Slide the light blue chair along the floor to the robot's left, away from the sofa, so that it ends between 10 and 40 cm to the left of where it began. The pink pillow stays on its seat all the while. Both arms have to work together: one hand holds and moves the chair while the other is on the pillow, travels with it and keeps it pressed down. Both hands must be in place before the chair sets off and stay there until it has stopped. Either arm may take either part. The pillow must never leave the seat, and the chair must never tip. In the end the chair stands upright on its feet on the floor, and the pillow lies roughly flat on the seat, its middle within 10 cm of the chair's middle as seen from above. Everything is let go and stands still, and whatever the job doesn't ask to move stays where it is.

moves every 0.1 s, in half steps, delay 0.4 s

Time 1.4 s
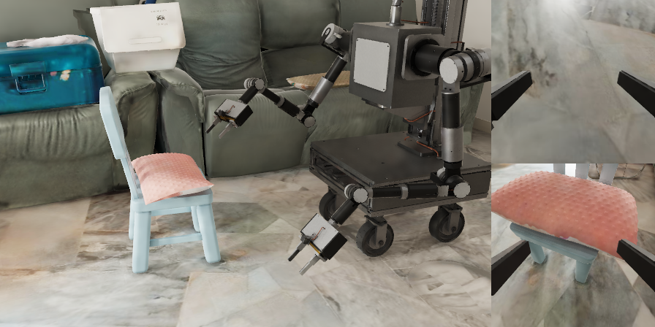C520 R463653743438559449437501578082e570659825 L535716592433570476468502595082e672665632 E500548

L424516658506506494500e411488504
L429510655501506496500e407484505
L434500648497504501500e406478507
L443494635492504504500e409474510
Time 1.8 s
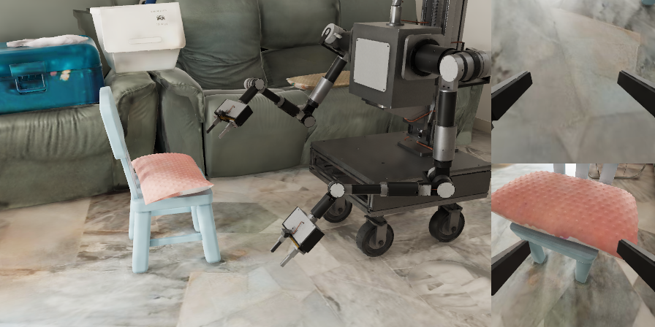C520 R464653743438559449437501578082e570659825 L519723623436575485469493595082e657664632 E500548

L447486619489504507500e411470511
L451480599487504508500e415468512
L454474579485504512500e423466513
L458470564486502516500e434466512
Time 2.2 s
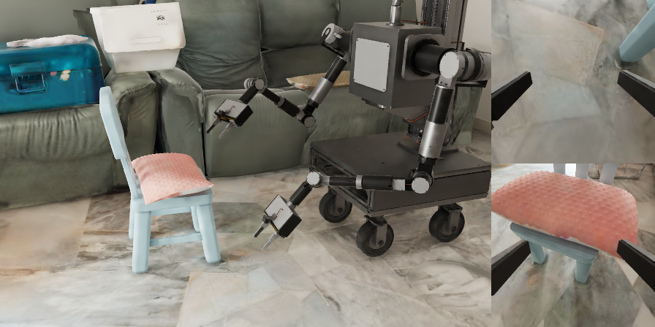C520 R464653743438559449437501578082e570659825 L506725653436575485471494596082e638660634 E500548

L463470548486502516500e443470511
L468472535487504512500e454474509
L477478523490502509500e468480507
L485486512495500507500e482488504
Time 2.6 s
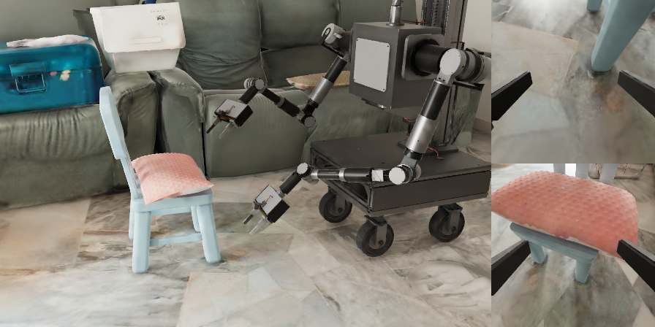C520 R464653743438559449437501578082e570659825 L497720670430568479472501596082e623654636 E500548

L494496504e494496500
hold
hold
hold
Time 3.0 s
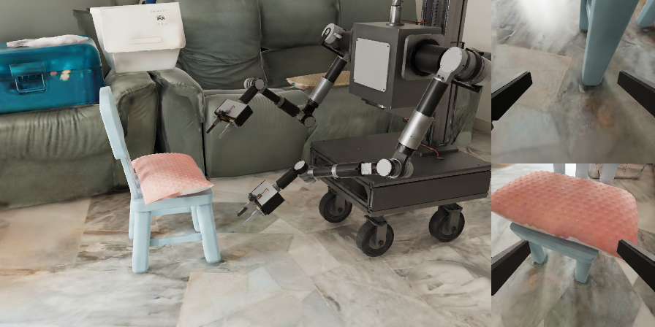C520 R464653743438559449437501578082e570659825 L492716676425561476473505596082e615650638 E500548

hold
B503497500
B507493500
B511490500
B513487500
B515486500
B515486500
B515486500
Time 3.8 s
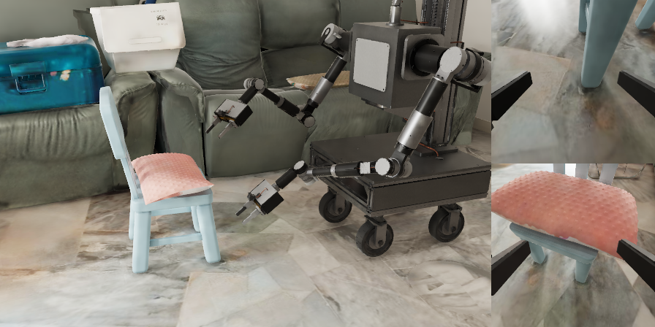C520 R462653744438559449437501578082e569659825 L491716676425561475473505596082e613649638 E500548

B515486500
B514486500
B514486500
B514486500
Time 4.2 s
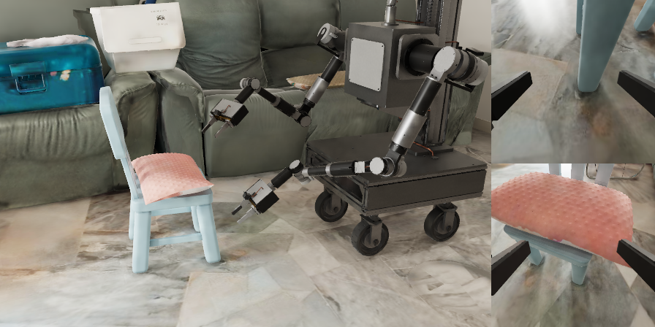C520 R458653746438559449437501578082e565659827 L486716678425561475473505596082e609649640 E500548

B515486500
B515486500
B515486500
B515486500
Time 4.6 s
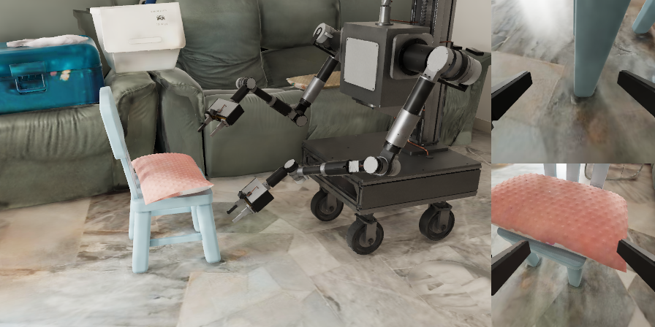C520 R453653748438559449437501578082e560659829 L482716680425561475473505596082e604649642 E500548

B515486500
B515486500
B511490500
B507493500
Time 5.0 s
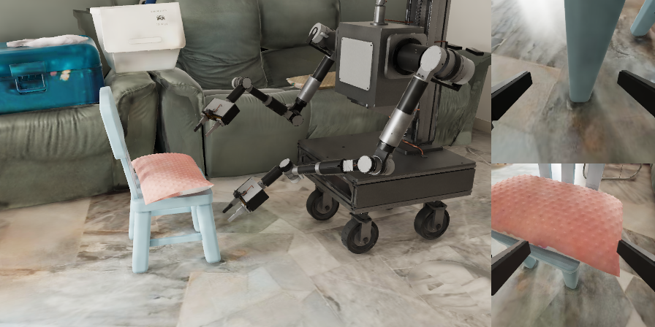C520 R449653749438559449437501578082e556659831 L478716682425561475473505596082e600649644 E500548

B504496500
hold
hold
hold
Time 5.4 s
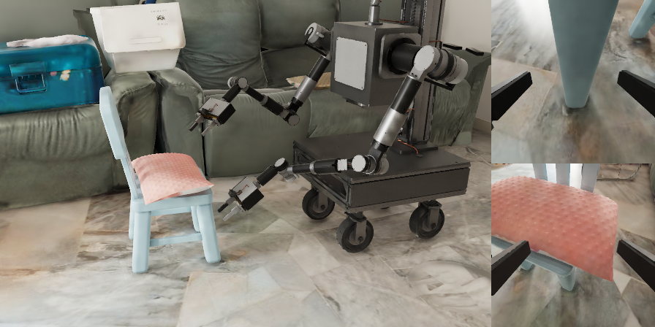C520 R445653751438559449437501578082e552659833 L473716684425561475473505596082e596649646 E500548

R492502493e496498492
R470508470e484492469
R450512439e468484442
R439514410499498497500e456474421
R440516389499496496500e452464408
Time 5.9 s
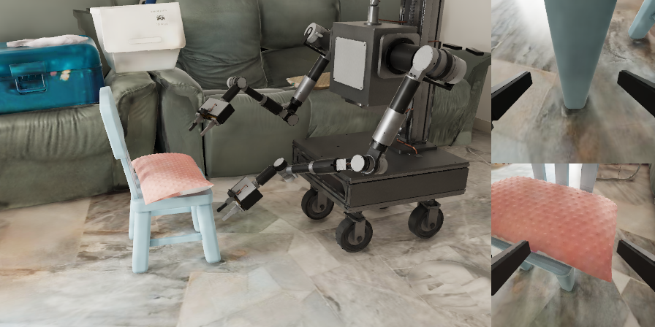C520 R444654751438559449437501578082e550658830 L473716684425561475473505596082e595649646 E500548

R448512379501494496500e453458405
R463508383503492499500e461456414
R478502403502492501500e471462432
R490500439e483476460
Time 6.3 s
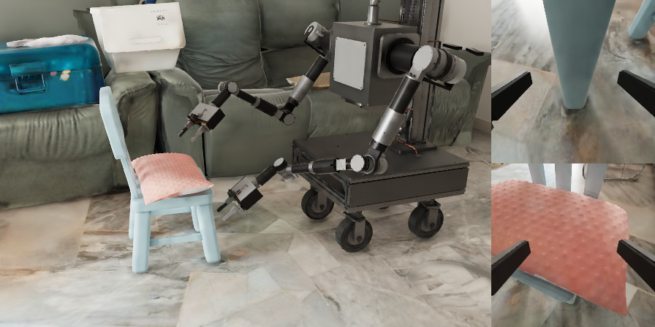C520 R433657738439560449437502578082e545655821 L473716684425561475473505596082e595649646 E500548

R496498475e491488484
R500500494
hold
hold
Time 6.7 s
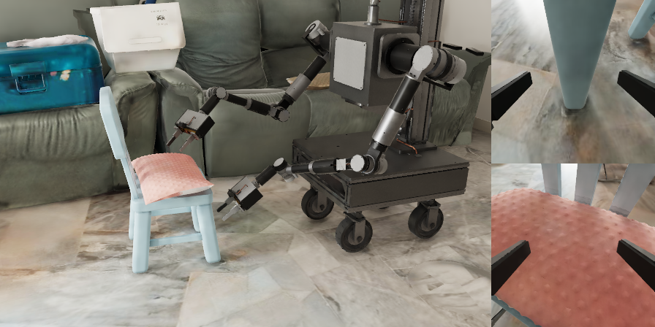C520 R426659715442561446433501574082e537647805 L473716684425561475473505596082e595649646 E500548

hold
R491506495503500499500 L491498501
R484512490 L480498503
R481514489 L477504500e504504531
R483518489 L479508499499502502500e511508536
R491510495 L492512497
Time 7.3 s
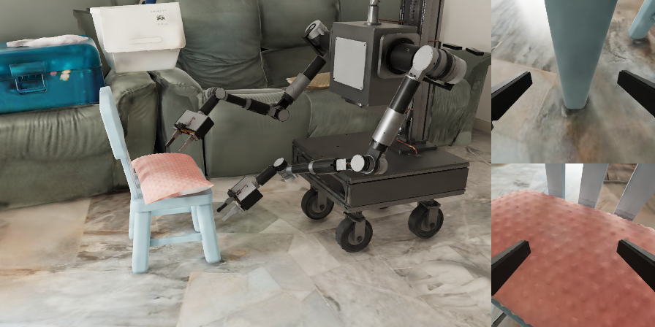C520 R425660714442562447433500574082e536646803 L472716684425561475473506596082e595649647 E500548

R493510495 L491510497
R491516495 L486510497e505502527
R493516495 L488508498e508504531
R497514497 L492510499
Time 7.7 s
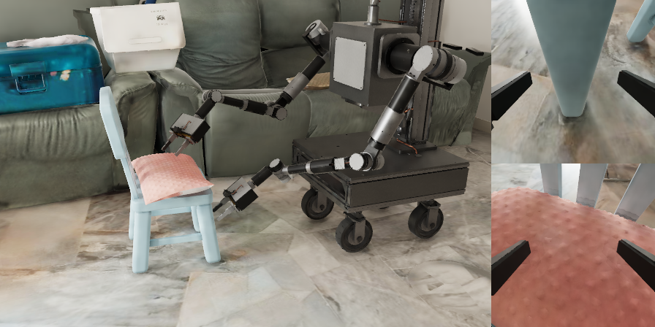C520 R422663713442562448433500574082e534644802 L468717684424560476474505596082e595649652 E500548

R496514499 L491510497
R498514499500498500500 L491506497
R498512499 L491504497
R498512499 L491506497
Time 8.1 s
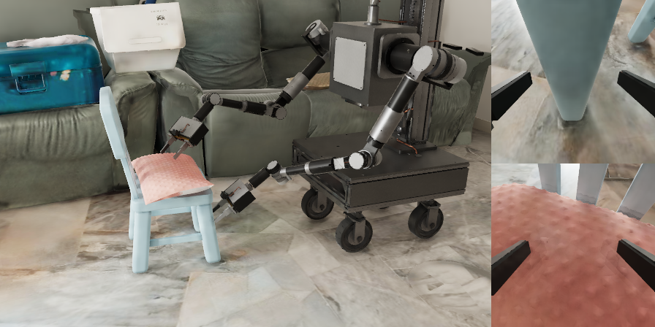C520 R421666712442562447433500574082e534644802 L466719684424560476474505596082e595649655 E500548

R500510500 L492506497e499498515
R500508500 L492504497e499498515
R500510500 L494504500
R500510500 L494506498
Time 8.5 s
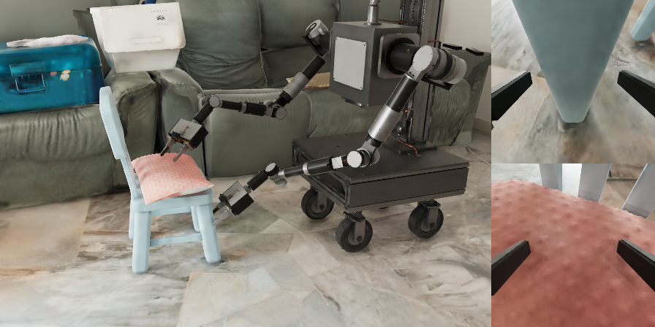C520 R420668711442562447432500574082e534644802 L464721683424560476474506596082e594648656 E500548

R502508501 L494504498
R502508501 L494504498
R501510503 L494504498
R501510503 L494504498
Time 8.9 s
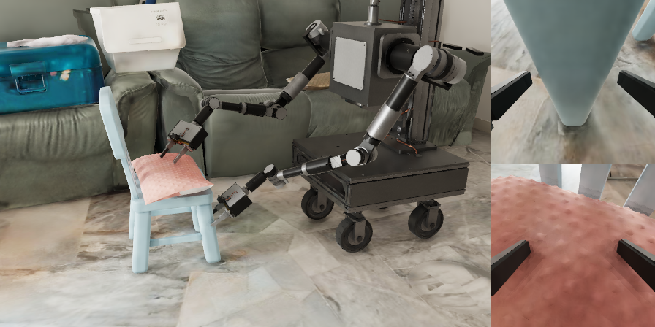C520 R420669711442562447432500573082e534644802 L462722682424560476474506596082e593647658 E500548

R501510503 L492504497
R502510501 L492504499
R502512501 L494504500
R501510503 L496502499
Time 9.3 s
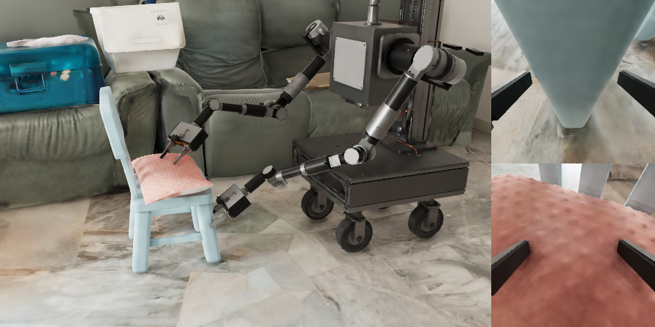C520 R420670711442561446432500573082e535645802 L461723682424560476474506596082e591646659 E500548

R501506503 L498500499500500500460
R502504501 L500500500500500500460
R502506501 L501500498500500500460
R501506503 L499500502500500500460
